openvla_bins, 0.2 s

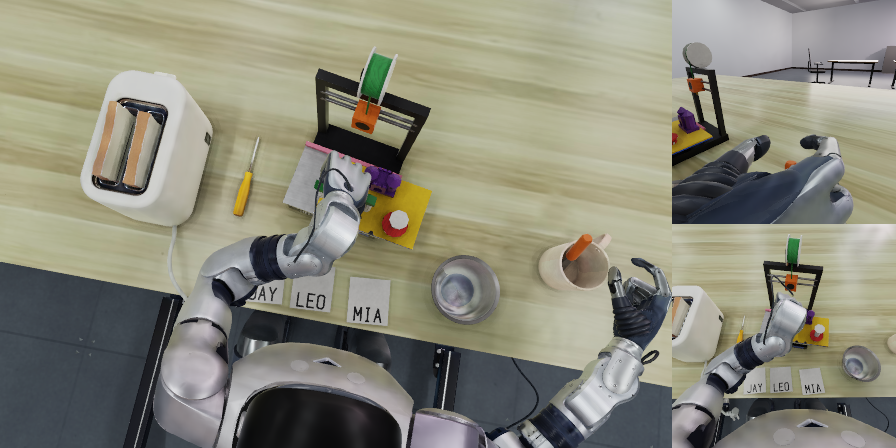R 423 64 634, -34 -93 15, 94 -33 9, 27, tips -4 76 134, -2 117 133, -11 81 86, -26 81 86, -39 85 77. L 11 -46 689, -17 20 96, 42 -87 26, 14, tips 4 82 131, 2 111 132, 12 82 88, 27 82 88, 40 86 80. Camera 819, 2 -17 -98

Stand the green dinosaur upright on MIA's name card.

128 128 128 128 128 128 87 128 128 128 128 128 128 128 128 128 128 128 128 128 128 128 128 128 128 128 128 128 0 128 128 128 128 128 128 128 128 128 128 128 128 128 128 128
